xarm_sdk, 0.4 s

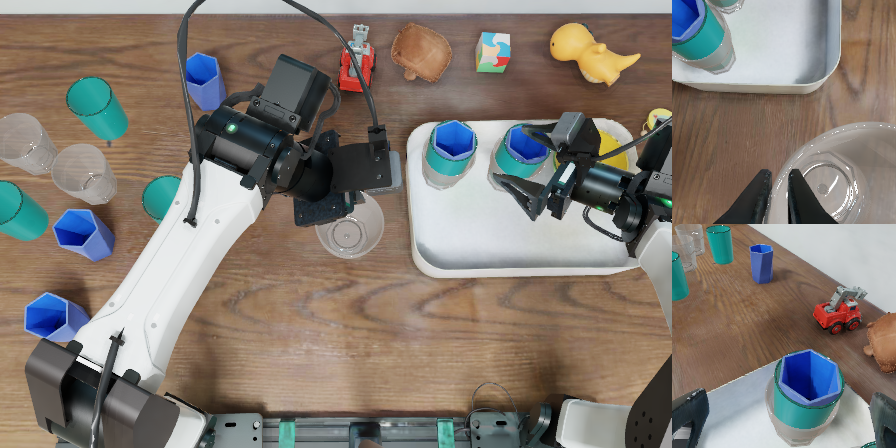R 368 -202 212, 53 79 -30, 84 -55 2, 80. L 296 20 243, 9 -56 -82, -100 -7 -5, 10. Camera 35 51 906, 32 -1 -95, -1 -100 1
right.set_servo_cartesian([367.8, -202.2, 211.5, 175.4, -72.4, 61.1])
right.set_gripper_position(742)
left.set_servo_cartesian([296.3, 19.6, 243.1, -176.3, -34.5, -87.8])
left.set_gripper_position(91)

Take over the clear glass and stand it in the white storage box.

right.set_servo_cartesian([344.9, -154.0, 235.0, 158.0, -66.9, 82.3])
right.set_gripper_position(281)
left.set_servo_cartesian([314.9, 20.0, 238.1, -176.6, -32.5, -85.1])
left.set_gripper_position(0)
